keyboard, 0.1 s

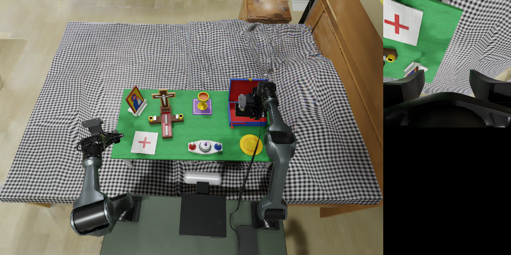R 323 968 627, 0 98 18, -4 18 -98, 73. L -356 887 420, -15 85 50, -96 0 -29, 71. Camera 1347, 1 88 47, 100 -2 0

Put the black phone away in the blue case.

R> f2 w3 x41
